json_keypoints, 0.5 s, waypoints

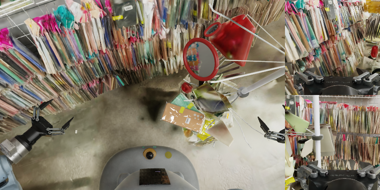R 298 -447 710, 88 37 -31, 40 -92 2, 104. L 335 327 686, 71 -60 -36, -67 -74 -9, 104. Camera 187 30 1536, 22 -1 -98, -3 -100 0
{"right": {"points": [192.6, -491.3, 747.1, 273.1, -390.0, 708.6, 322.3, -503.3, 711.6]}, "left": {"points": [248.9, 398.3, 729.2, 293.6, 280.7, 680.2, 375.8, 372.3, 691.1]}}

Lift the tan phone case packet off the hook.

{"left": {"points": [316.3, 225.5, 707.1, 293.4, 113.4, 635.5, 411.2, 145.5, 654.3]}}
